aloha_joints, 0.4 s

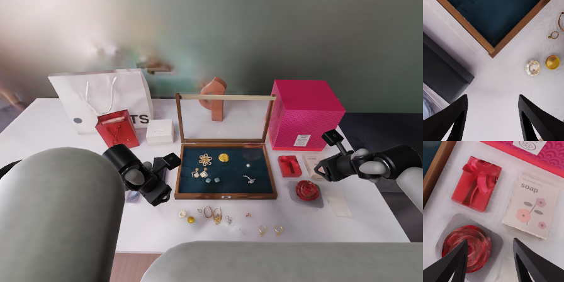R joints 14 53 8 -125 29 56 -20, 487 -304 116, 52 21 -83, 41 -91 2, 46. L joints -1 66 -24 -131 28 62 -17, 402 223 91, 20 -20 -96, -71 -70 0, 51. Torso joints 700. Base. Camera 63 62 677, 70 1 -72, 1 -100 0
[-0.020, 1.149, -0.415, -2.278, 0.497, 1.084, -0.303, 0.57, 0.245, 0.922, 0.139, -2.176, 0.511, 0.982, -0.344, 0.51, 0.700, 0.000, 0.000, 0.000]

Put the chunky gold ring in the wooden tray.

[-0.124, 1.175, -0.617, -2.240, 0.201, 0.933, -0.541, 0.56, 0.247, 0.923, 0.136, -2.182, 0.519, 0.981, -0.345, 0.53, 0.700, 0.000, 0.000, 0.000]
